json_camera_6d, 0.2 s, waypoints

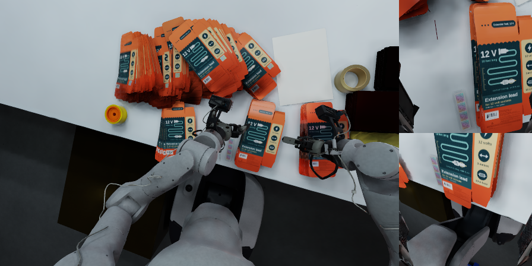R 334 32 631, -32 -14 94, 92 20 34, 121. L 123 -51 682, 53 -48 70, 85 32 -42, 120. Camera 859, -18 2 -98
{"right": {"position": [0.334, 0.032, 0.631], "rotation": [0.236, -0.969, -0.069, 0.917, 0.199, 0.345], "gripper": 0.121}, "left": {"position": [0.123, -0.051, 0.682], "rotation": [0.022, -0.817, -0.576, 0.847, 0.321, -0.424], "gripper": 0.120}}

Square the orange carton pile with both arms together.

{"done": true}
